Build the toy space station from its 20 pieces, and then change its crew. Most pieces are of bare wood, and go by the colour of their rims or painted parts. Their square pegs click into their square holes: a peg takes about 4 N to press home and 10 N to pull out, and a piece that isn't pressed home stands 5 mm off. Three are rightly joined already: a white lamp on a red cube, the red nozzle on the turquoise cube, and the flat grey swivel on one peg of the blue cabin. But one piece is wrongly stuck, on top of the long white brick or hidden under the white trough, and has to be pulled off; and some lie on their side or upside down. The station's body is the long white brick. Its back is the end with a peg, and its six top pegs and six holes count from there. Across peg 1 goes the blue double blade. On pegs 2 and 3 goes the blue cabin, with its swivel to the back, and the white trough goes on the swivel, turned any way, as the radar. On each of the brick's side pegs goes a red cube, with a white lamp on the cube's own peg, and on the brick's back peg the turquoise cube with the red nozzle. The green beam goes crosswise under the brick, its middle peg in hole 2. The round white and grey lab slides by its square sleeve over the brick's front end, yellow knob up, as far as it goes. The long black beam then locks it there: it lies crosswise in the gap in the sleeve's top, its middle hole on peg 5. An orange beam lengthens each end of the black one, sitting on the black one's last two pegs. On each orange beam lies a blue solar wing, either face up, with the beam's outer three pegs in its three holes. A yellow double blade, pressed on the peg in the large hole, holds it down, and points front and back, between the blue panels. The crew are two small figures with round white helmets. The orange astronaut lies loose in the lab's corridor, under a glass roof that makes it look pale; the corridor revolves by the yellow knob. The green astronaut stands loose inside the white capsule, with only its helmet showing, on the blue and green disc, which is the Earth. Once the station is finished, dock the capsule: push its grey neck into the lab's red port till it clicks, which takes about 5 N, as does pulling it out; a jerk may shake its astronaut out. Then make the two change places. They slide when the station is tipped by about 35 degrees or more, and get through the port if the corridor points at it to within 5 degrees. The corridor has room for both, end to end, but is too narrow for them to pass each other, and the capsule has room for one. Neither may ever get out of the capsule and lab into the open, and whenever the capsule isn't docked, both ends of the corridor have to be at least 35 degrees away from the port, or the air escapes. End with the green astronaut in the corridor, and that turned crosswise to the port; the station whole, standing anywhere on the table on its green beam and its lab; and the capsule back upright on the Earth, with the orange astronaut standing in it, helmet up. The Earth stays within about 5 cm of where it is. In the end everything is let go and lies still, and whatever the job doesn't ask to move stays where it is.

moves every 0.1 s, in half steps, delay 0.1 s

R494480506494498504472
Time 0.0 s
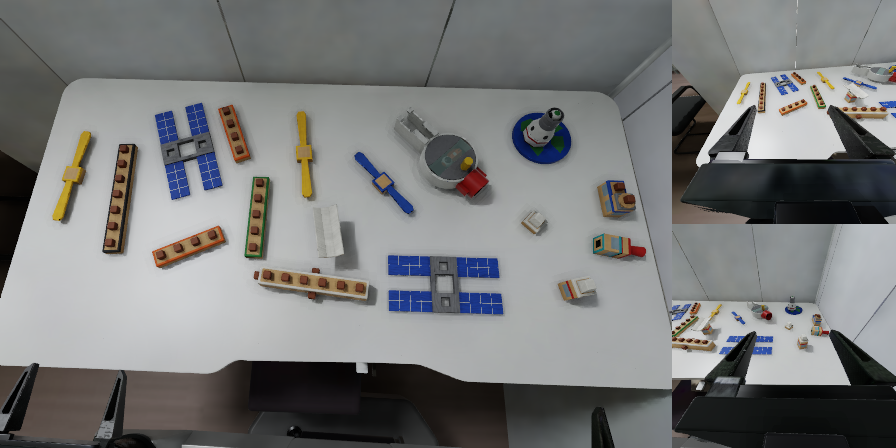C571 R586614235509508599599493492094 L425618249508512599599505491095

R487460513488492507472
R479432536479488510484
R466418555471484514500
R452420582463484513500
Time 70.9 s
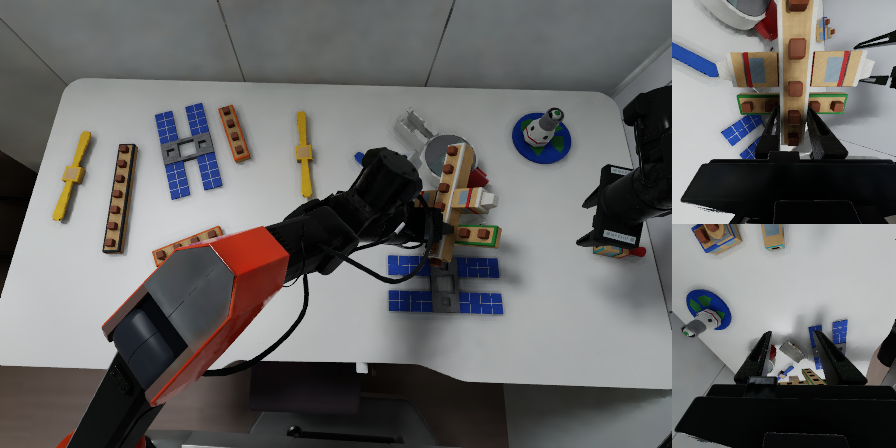C571 R604642296513599501472504404053 L545641301576557531564427477031

R612576500487494481500 L533480536527440492490
R594564497489496485500 L530494530524446492490
R580554498491496489500 L530510522518456495490
R556536500495496490500 L523518512512470497490
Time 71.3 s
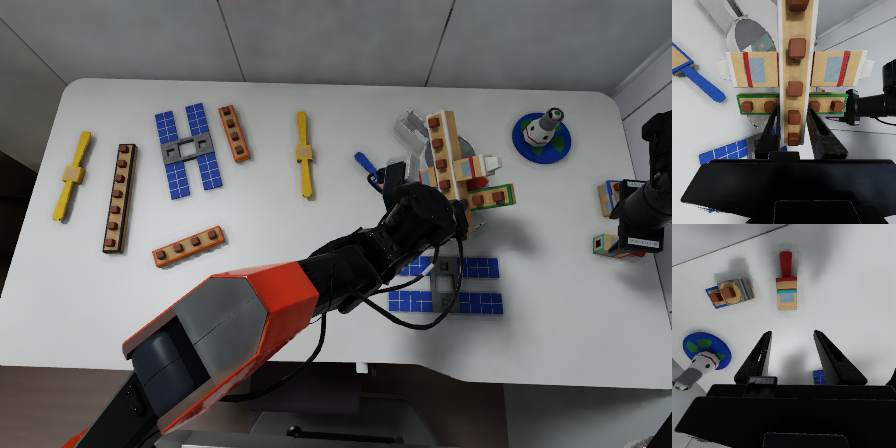C571 R620653296522597495477500403053 L549638308562547563567426489031

R540522501497498492500 L517518507510478499490
R522510500 L510512501504490500490
R510504499 L508504497
R506500500 L504498500
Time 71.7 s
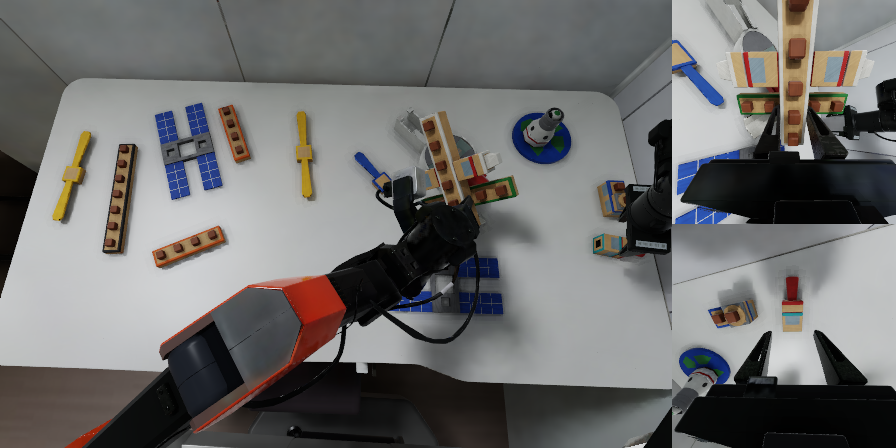C571 R624656296525597494478500402053 L551641309557544570567426492031

R504500500 L502496500
R504500500
R504500500
hold
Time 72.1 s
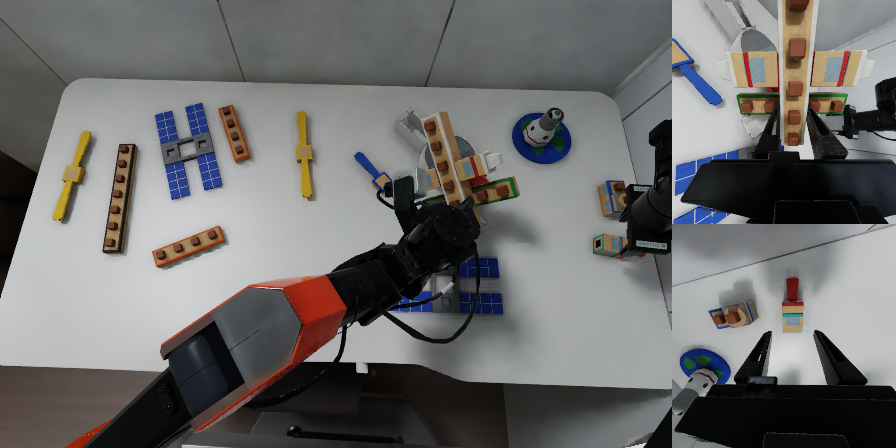C571 R624656296525597494478500402053 L551641309557544570567426492031

hold
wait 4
R504514498
R506528498
R506542494
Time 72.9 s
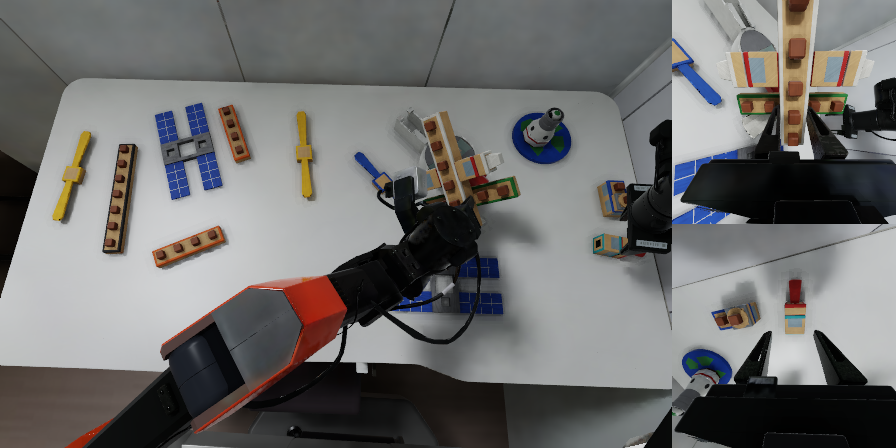C571 R625657297526597495478501402053 L551640309557544570567426492031

R505546492
R503542492
R504536494
R502526496
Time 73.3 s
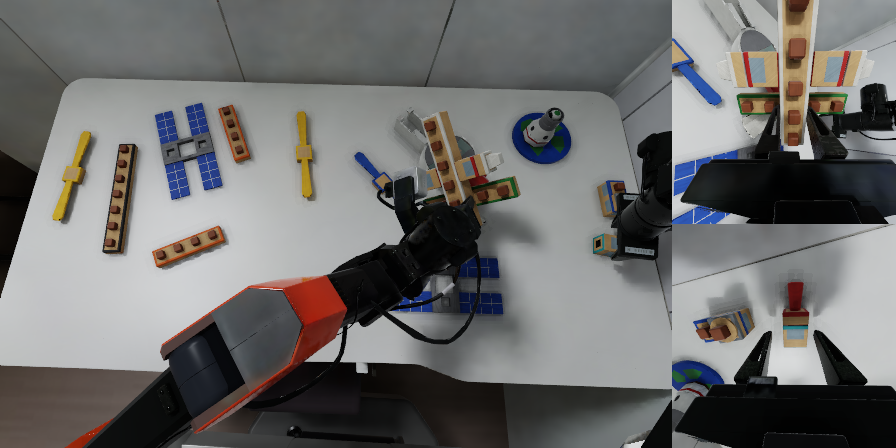C571 R627665296525597495478501402053 L551640309557544570567426492031

R502520496
R500512496
R500508496
R500504498498502500460
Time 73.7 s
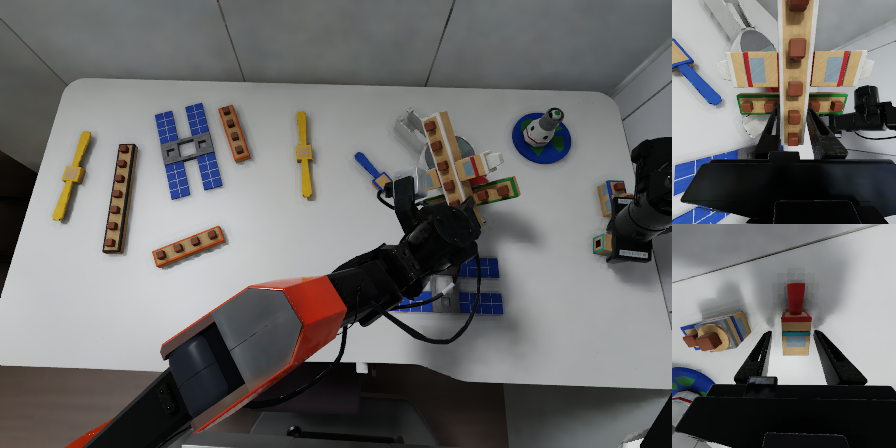C571 R627668296525597495478500402053 L551640309557544570567426492031

R500502498498502500460
R500502500500500500461
R500500500500500500470
R498500498500500502470
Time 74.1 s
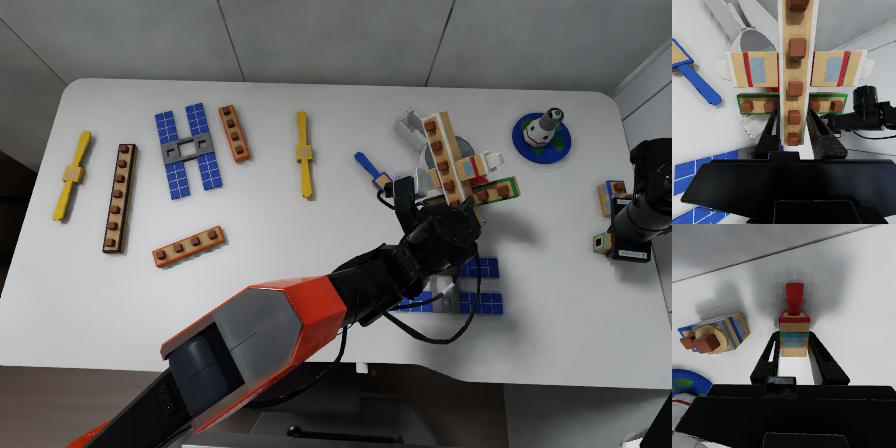C571 R627668296526597494478500402031 L551640309557544570567426492031

R498500498500500502470
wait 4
R500478502
R502456504502500500490
R478434504502508506490
R454422499499518514490
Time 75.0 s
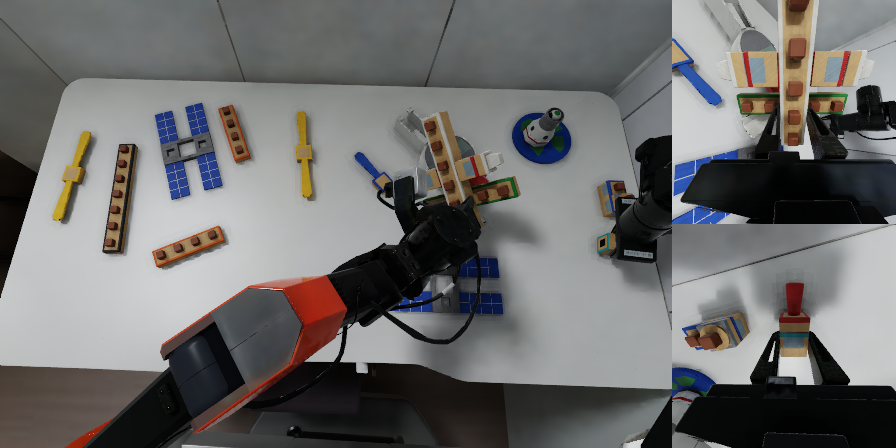C571 R626663294523597492475498403031 L551640309557544570567426492031

R409438485494530529490
R374460475491538537490
R357478466487540541490
R355488466489540541490
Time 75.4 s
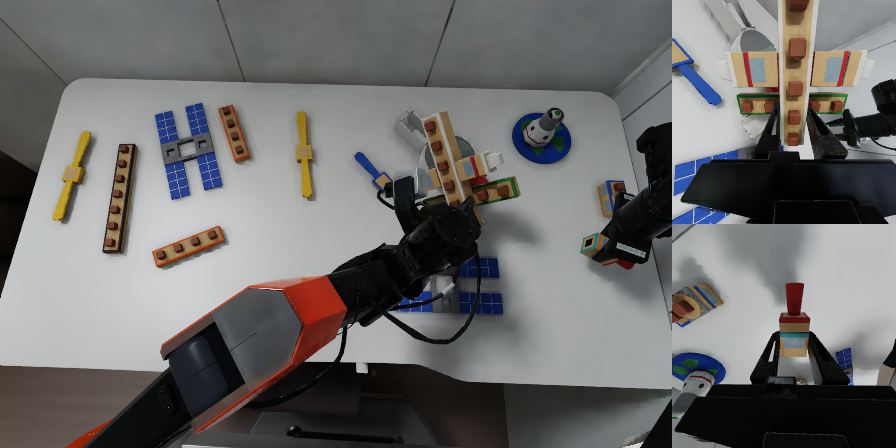C571 R605654289496599483451484415031 L551640309557544570567426492031

R357494466487540539490
R357498466487538539490
R362498478489536539490
R366494484489536537490
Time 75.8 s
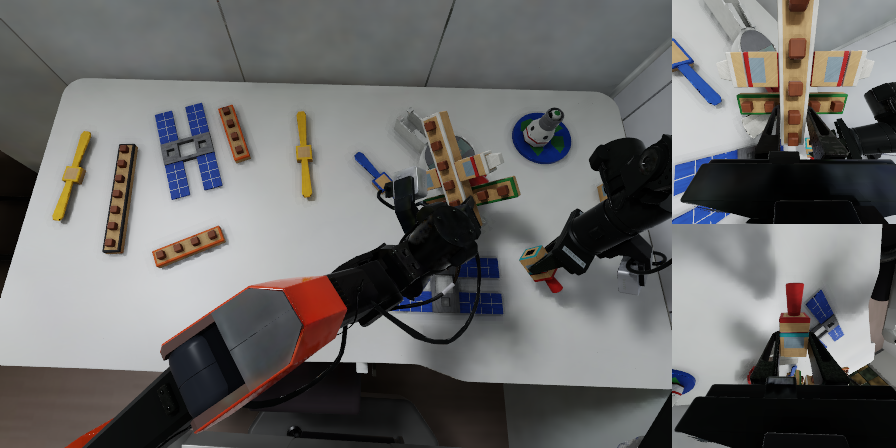C571 R576653284462591481435460436031 L551640309557544570567426492031

R390488504492528531490
R409482519494522525490
R448482530499510512490
R472484534
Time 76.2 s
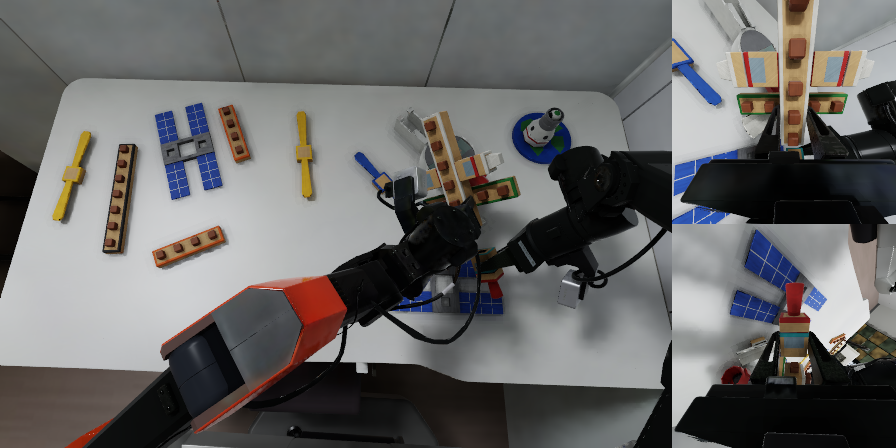C571 R559651286445582485432446450031 L551640309557544570567426492031

R488492523
R493496511
R496498502
R496498502
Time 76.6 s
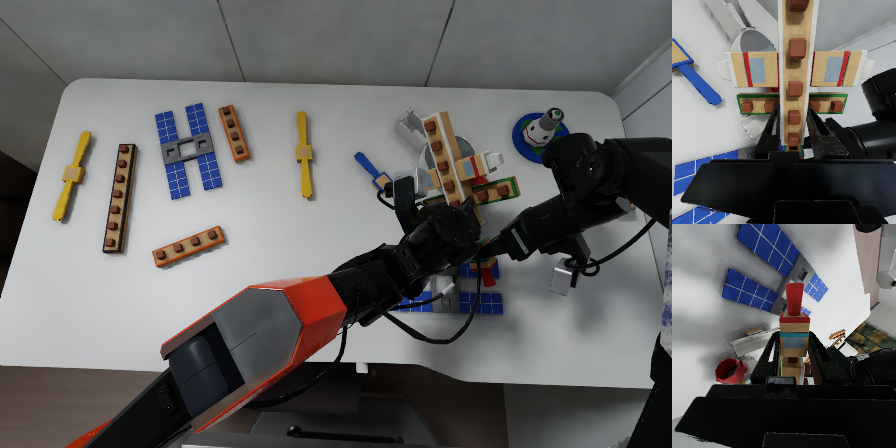C571 R558650289445583486433447449031 L551640309557544570567426492031

R496498502
R496498502
R496498502
hold
hold
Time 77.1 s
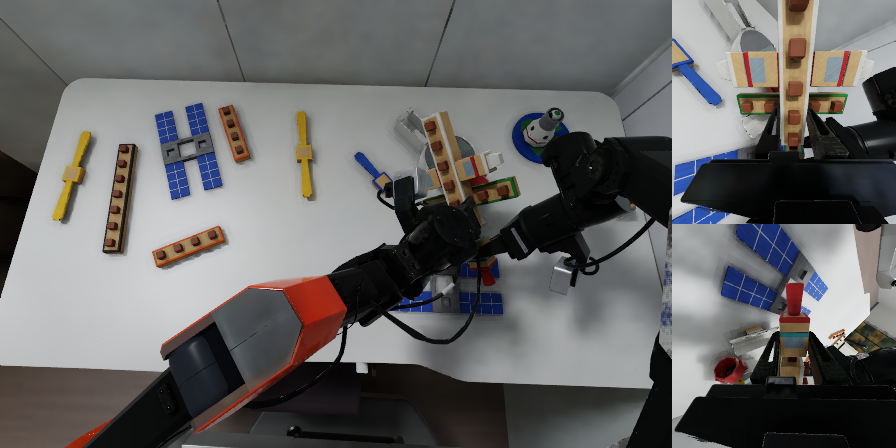C571 R558650289445582486433447449031 L551640309557544570567426492031

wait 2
R496502502498502502490
R496504504
R496502506
R498498506
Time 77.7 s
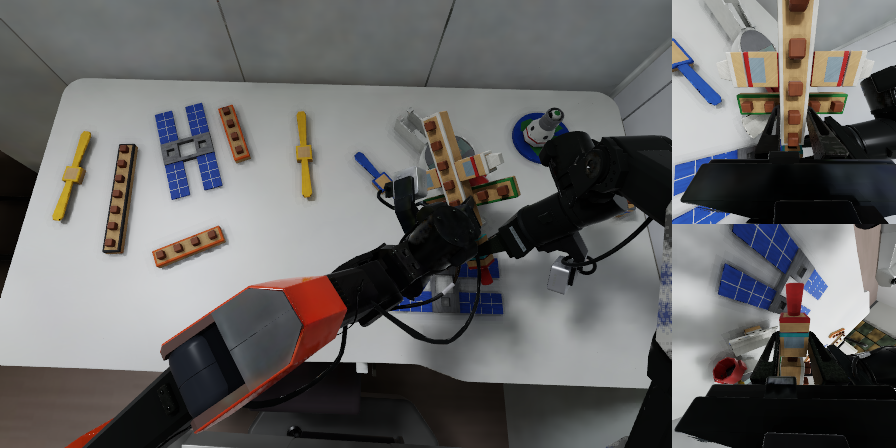C571 R557650290444582486433445450031 L551640309557544570567426492031

R499496508
R503498508
R498498506
R496496504
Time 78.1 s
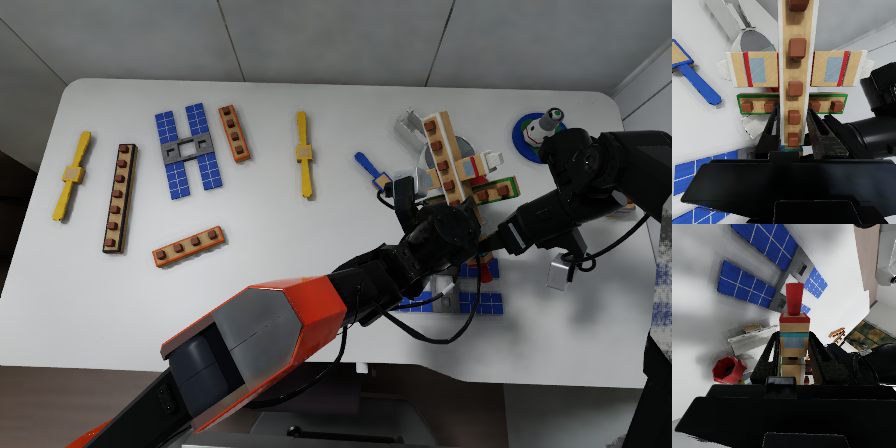C571 R557650291444582485433445450031 L551640309556544570567426492031

R496496506
R497498508
R498498506
hold
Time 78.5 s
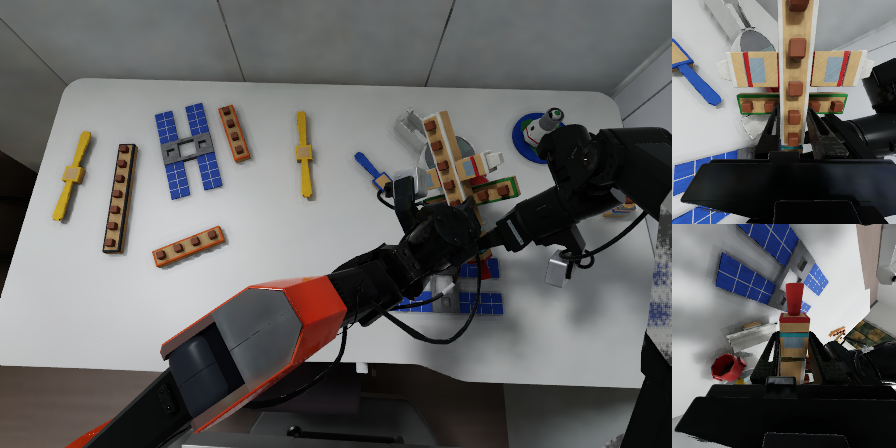C571 R557649292444582485433445450031 L551640309557544570567426492031

hold
hold
R499496508
R497494512
R495494514
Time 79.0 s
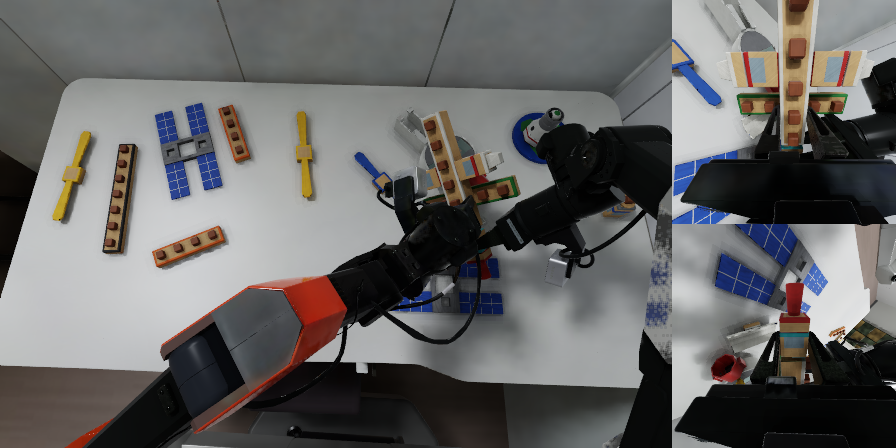C571 R556649292444582484433445451031 L551640309556543570567426492031

R495494514
R497492514506498500490 L504502496
R497492514506498500490 L504504494
R497494512506498502490 L504504494
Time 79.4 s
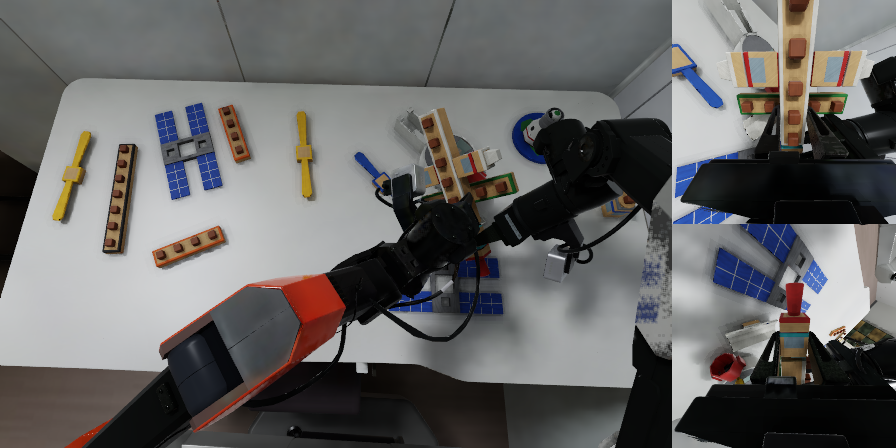C571 R556648293445582484433445451031 L550640310556543571567426493031

R497496510506498502490 L504506494
R497496508 L504504494
R497496508 L504504494
R499496510 L504504494
R499496508 L504502496
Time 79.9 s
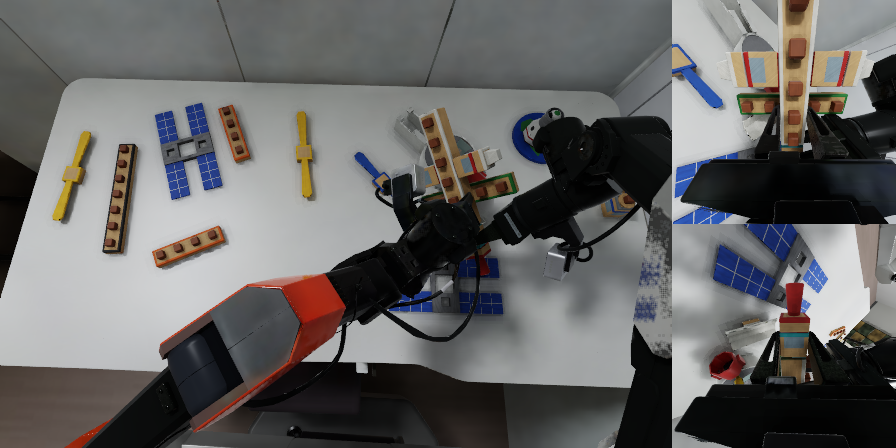C571 R556648294445582484433445450031 L550640310556543571567426493031

R498496506 L504504496
R498496504 L502502496
R498498504 L502502496
R498498504 L502500496
R498498504 L502502498
L504500498
L504500498
hold
L502500496
hold
L502500496
L502502498
R504504494498502500490 L502502498
R509510483496504500490 L502502498
R509510485496502500515
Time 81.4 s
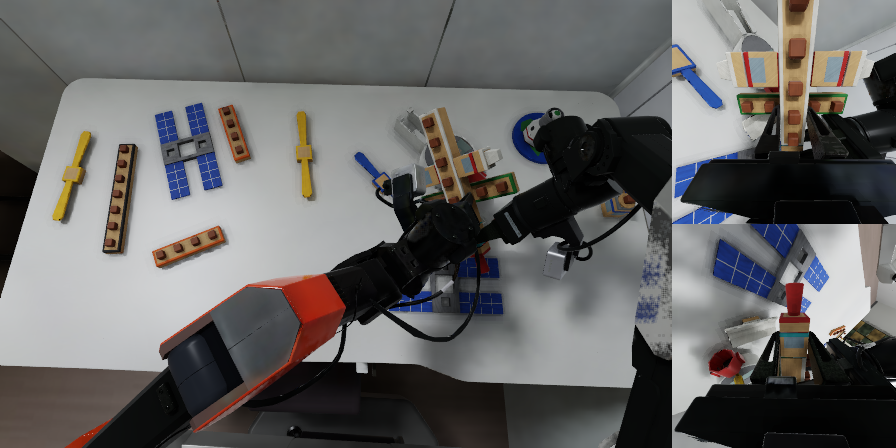C571 R556648294444582486433445450031 L551640310556543570567426492031

R507506489496502500515
R504504494496500498512 L496498504
R507506487494500496500 L495498508
R507506487494500496500 L495496508
